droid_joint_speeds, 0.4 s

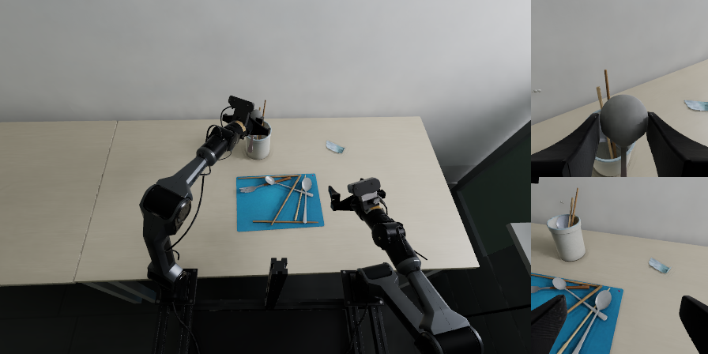R joints 13 42 -22 14 10 -16, 252 -233 245, 87 23 -44, 26 -97 1, 100. L joints -28 106 -86 2 13 -5, 496 56 276, 79 -39 -46, -42 -91 5, 42. Camera -188 39 1046, 51 -2 -86, 0 -100 2

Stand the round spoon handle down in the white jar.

[0.00, 0.00, 0.00, 0.00, 0.00, 0.00, 0.00, 0.03, 0.34, -0.13, -0.30, -0.72, 0.51, 1.00]
